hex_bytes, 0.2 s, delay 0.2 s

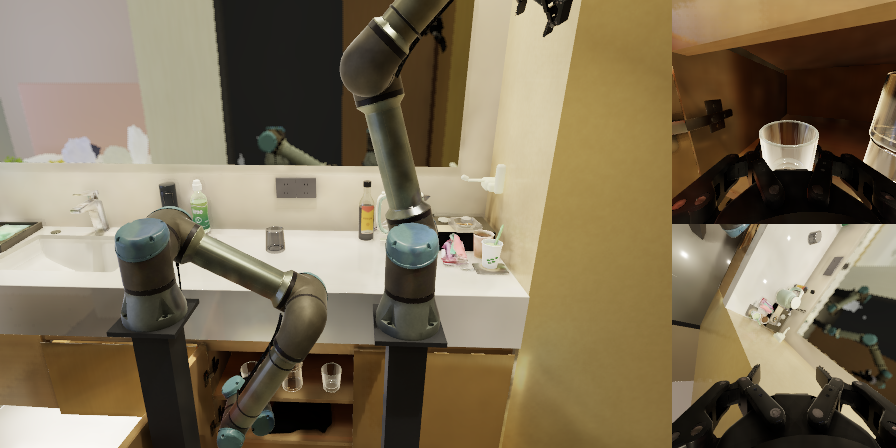R 478 -98 1136, 15 71 69, -52 -54 66, 88. L -318 1083 1303, -29 17 94, 96 0 30, 71. Camera 1156, 0 35 94, 100 0 0

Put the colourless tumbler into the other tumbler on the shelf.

8008008008008008000008077FE7DF8008008006D4
